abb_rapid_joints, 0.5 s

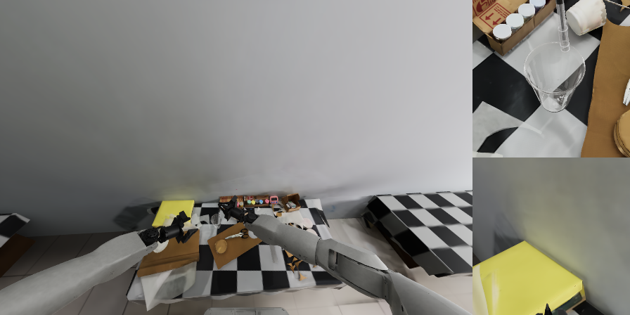R joints -36 -21 78 67 -59 22 14, 586 156 242, 49 87 -4, 84 -48 -24, 7. L joints 18 72 -63 -99 50 -3 13, 474 299 229, 54 -61 -58, -75 -66 -1, 79. Torso joints -378. Base. Camera 156 60 973, 77 0 -64, 0 -100 0
T_ROB_R: MoveAbsJ [-35.8,-21.4,78.4,67.5,-59.4,21.7,14.4], vmax, fine, tool0;
T_ROB_R: g_MoveTo 7.0;
T_ROB_L: MoveAbsJ [17.8,71.8,-62.7,-98.8,50.0,-3.1,12.8], vmax, fine, tool0;
T_ROB_L: g_MoveTo 79.0;
Set_torso [-377.7];
Set_base [0.0,0.0,0.0];

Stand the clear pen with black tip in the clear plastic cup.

T_ROB_R: MoveAbsJ [-35.3,-19.0,78.0,64.2,-60.1,24.4,17.0], vmax, fine, tool0;
T_ROB_R: g_MoveTo 1.0;
T_ROB_L: g_MoveTo 79.9;
